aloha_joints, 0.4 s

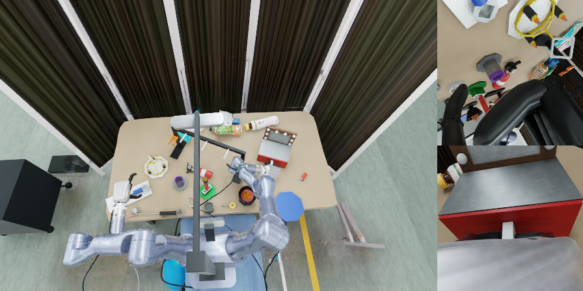R joints 66 -117 67 -38 12 100 -5, 452 -369 48, 83 -24 -50, -36 -92 -16, 13, tips -9 96 123, -24 103 146, -27 73 96, -43 81 86, -57 79 69. L joints -5 -72 -3 -93 85 89 4, 326 368 159, 48 -66 -58, 85 17 51, 99, tips 29 59 145, 40 150 147, 37 72 85, 53 78 76, 67 77 62. Camera -114 -38 1331, 48 -2 -88, -6 -100 -1
[-0.089, -1.257, -0.054, -1.621, 1.492, 1.546, 0.077, 1.00, 0.029, 0.059, 0.145, 0.040, 0.150, 0.147, 0.037, 0.072, 0.085, 0.053, 0.078, 0.076, 0.067, 0.077, 0.062, 1.156, -2.038, 1.165, -0.660, 0.211, 1.745, -0.096, 0.13, -0.009, 0.096, 0.123, -0.024, 0.103, 0.146, -0.027, 0.073, 0.096, -0.043, 0.081, 0.086, -0.057, 0.079, 0.069]

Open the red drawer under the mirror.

[-0.089, -1.257, -0.054, -1.621, 1.492, 1.546, 0.077, 1.00, 0.029, 0.059, 0.145, 0.040, 0.150, 0.147, 0.037, 0.072, 0.085, 0.053, 0.078, 0.076, 0.067, 0.077, 0.062, 0.996, -2.075, 1.099, -1.028, 0.167, 1.984, 0.011, 0.00, -0.009, 0.096, 0.122, -0.024, 0.102, 0.146, -0.027, 0.073, 0.096, -0.043, 0.081, 0.086, -0.057, 0.079, 0.069]
